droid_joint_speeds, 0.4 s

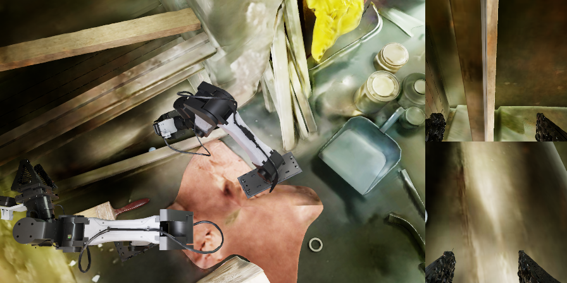R joints 26 143 50 54 -32 -54, 364 38 76, 37 74 -56, 89 -12 43, 51. L joints 65 53 46 7 72 -91, 248 374 546, 99 -14 0, 1 2 100, 70. Camera -135 56 1498, 24 -12 -96, -45 -90 0

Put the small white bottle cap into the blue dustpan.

[-0.02, 0.17, 0.41, -0.69, -0.25, -0.02, 0.45, 0.00, 0.00, 0.00, 0.00, 0.00, 0.00, 0.25]
